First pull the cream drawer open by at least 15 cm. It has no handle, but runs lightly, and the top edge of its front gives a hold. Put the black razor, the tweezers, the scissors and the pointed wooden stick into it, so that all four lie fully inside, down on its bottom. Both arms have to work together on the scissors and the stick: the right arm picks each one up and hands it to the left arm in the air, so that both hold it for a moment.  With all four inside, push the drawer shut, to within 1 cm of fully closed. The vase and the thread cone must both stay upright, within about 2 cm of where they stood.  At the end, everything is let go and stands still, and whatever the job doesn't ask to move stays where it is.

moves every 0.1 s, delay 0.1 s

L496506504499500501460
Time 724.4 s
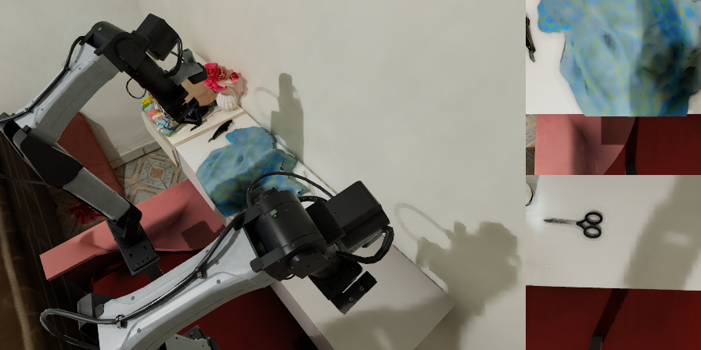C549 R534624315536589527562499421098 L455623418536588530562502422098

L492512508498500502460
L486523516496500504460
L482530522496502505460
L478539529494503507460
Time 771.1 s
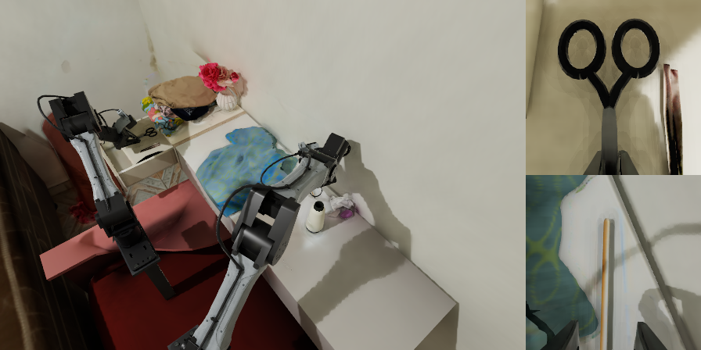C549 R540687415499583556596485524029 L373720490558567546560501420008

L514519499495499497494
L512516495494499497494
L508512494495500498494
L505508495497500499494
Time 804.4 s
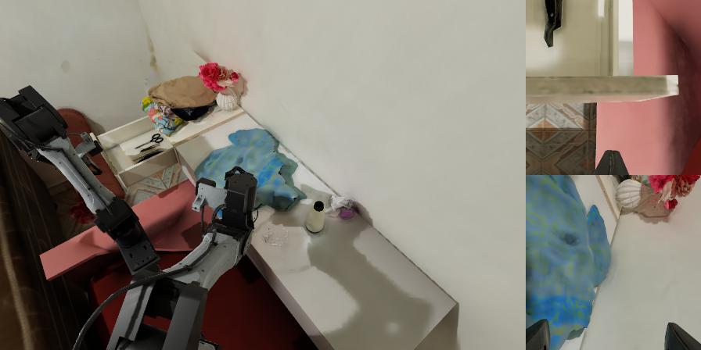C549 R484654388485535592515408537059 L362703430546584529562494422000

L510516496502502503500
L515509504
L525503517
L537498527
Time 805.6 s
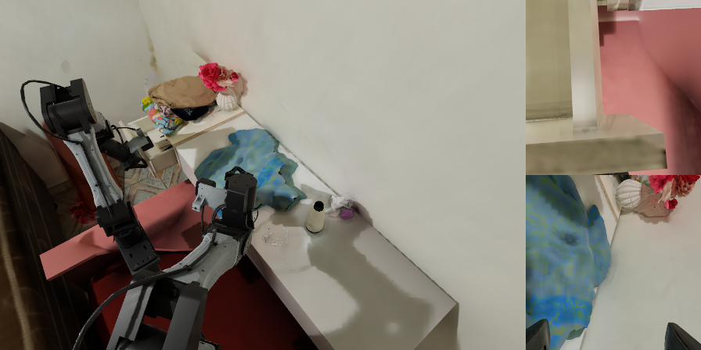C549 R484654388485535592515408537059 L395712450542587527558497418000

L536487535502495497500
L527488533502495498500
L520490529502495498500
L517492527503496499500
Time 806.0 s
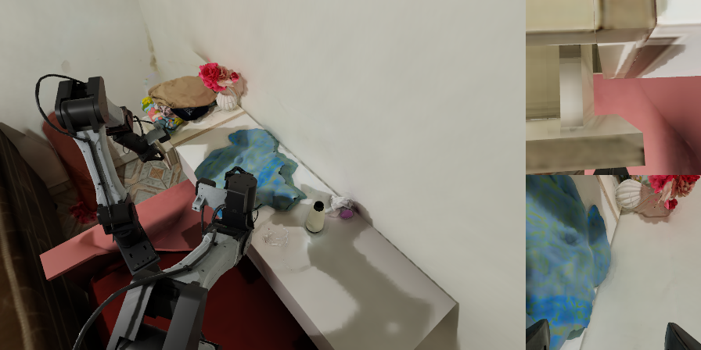C549 R484654388485535592515408537059 L408711457543587526559496419000

L516492526503497500500
L516492526503498500500
L511492522504499500500
L505492518504499500500
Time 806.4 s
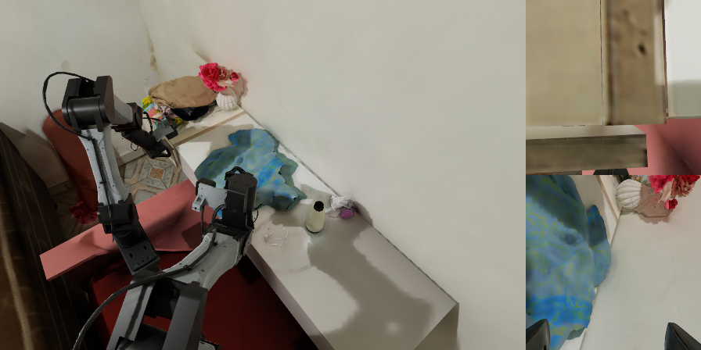C549 R484654388485535592515408537059 L413711462542587526561495421000

L497489511505499499500
L491486505505500499500
L484483499505500500540
L480479493505501500540
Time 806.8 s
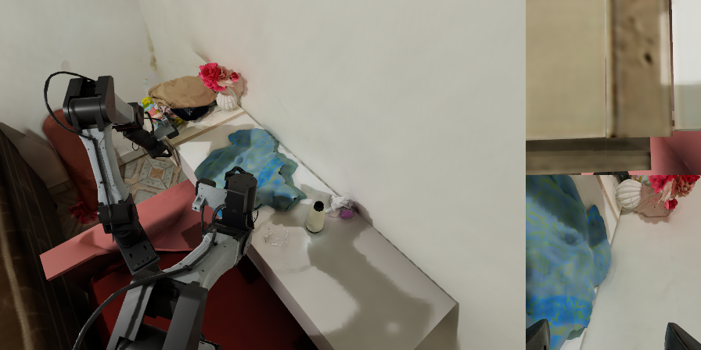C549 R484654388485535592515408537059 L413712462542587526561494421000

L481470493504501501540
L486462497504502503520
L491451503504502505510
L490442508504501508500
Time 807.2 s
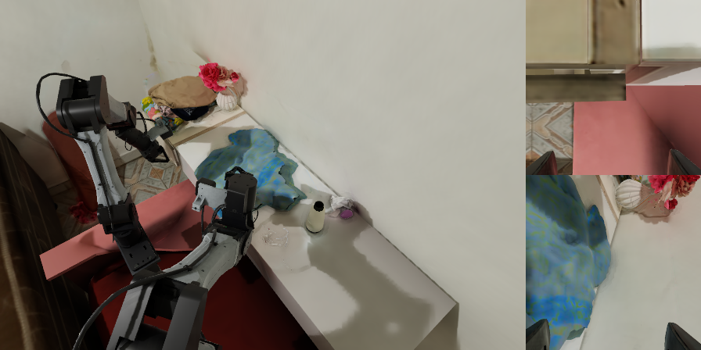C549 R484654388485535592515408537059 L409707456542588521561490422058

L488442515506501509500
L489446517507501510500
L491463514507501507500
L494475512507501505500
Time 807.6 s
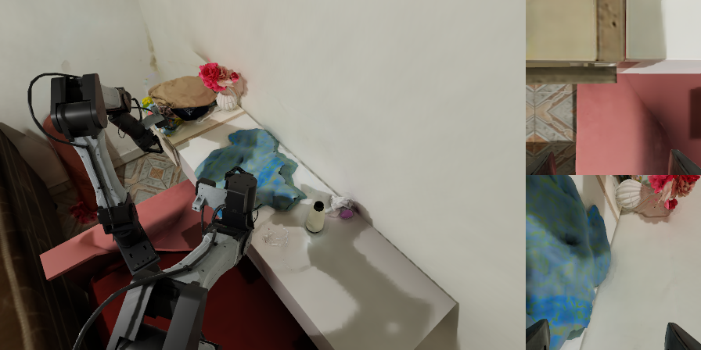C549 R484654388485535592515408537059 L407695456537591519562491422059

L495482510506501504500
L496482509506501503500
L497482510506501503500
L497482510507501503500
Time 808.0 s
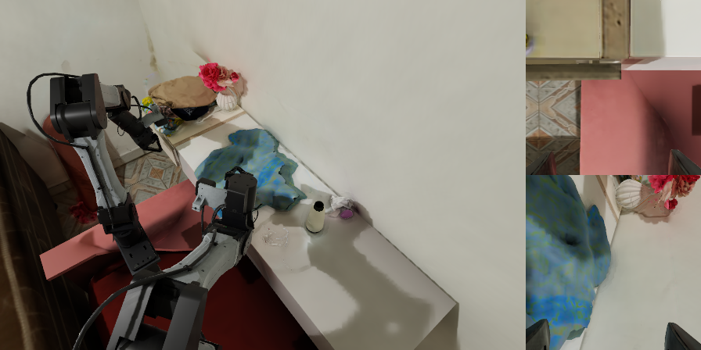C549 R484654388485535592515408537059 L406694456535592519562492422059

L498484509506501502500
L499489505504501501500
L500495503
hold
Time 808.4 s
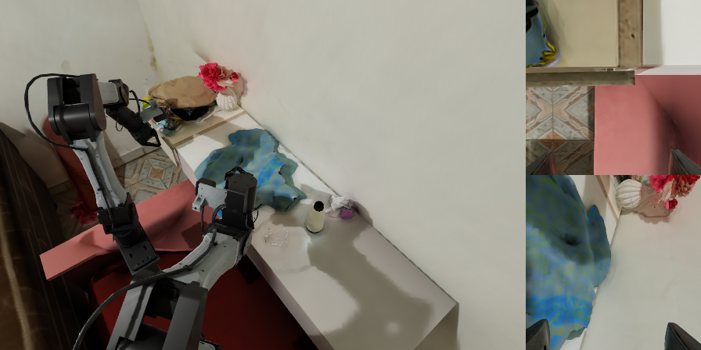C549 R484654388485535592515408537059 L406689458534591524562498422059

hold
hold
hold
hold
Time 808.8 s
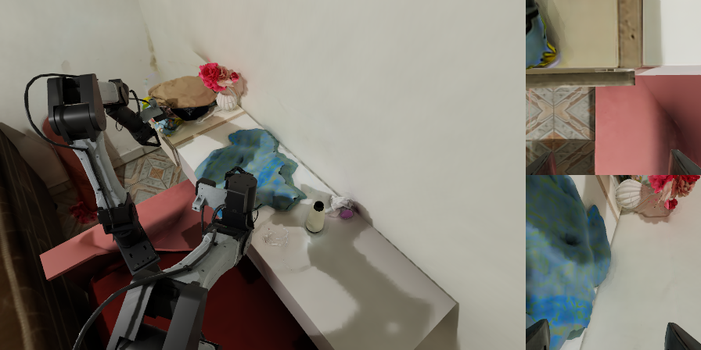C549 R484654388485535592515408537059 L406689459534591524562498421059

hold
hold
hold
hold
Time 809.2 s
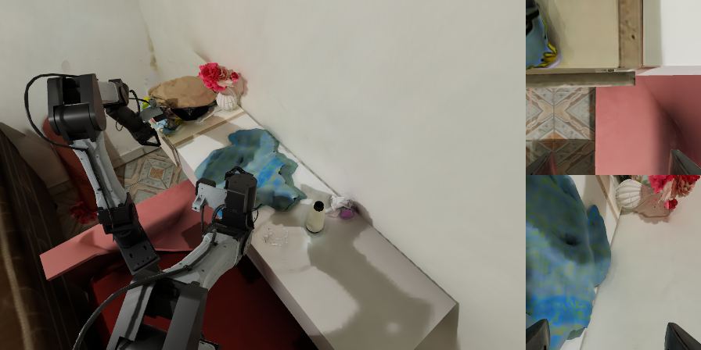C549 R484654388485535592515408537059 L406689459534591524562498421059

hold
hold
hold
hold
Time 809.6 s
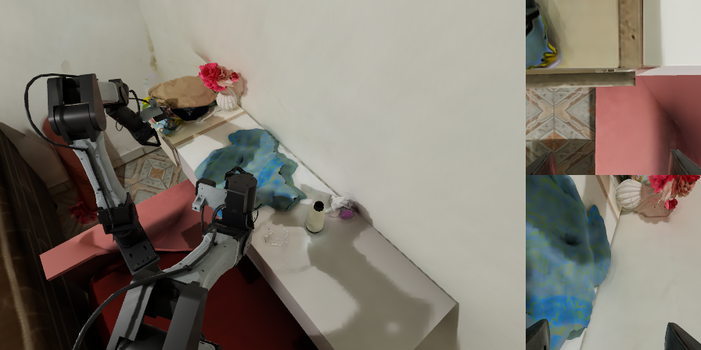C549 R484654388485535592515408537059 L406689459534591524562498421059

done
